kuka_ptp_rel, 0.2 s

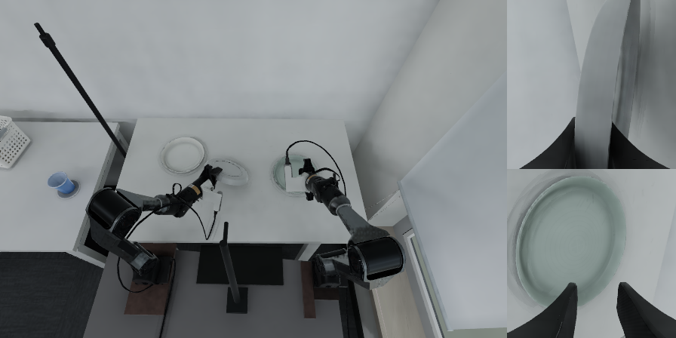R joints 14 72 -34 -4 15 -83, 305 -231 126, 65 11 -75, 74 12 66, 28. L joints -35 92 -23 -2 -44 86, 325 85 112, 80 -48 -34, -30 17 -94, 13. Camera -190 -47 964, 53 0 -85, 2 -100 1

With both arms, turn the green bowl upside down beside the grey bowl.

R: PTP_REL {A1 -0.32, A2 2.51, A3 -0.02, A4 1.90, A5 1.29, A6 -2.03}
R: GRIP(27.6)
L: PTP_REL {A1 0.05, A2 0.07, A3 0.11, A4 0.18, A5 -0.36, A6 -0.17}
L: GRIP(0.0)
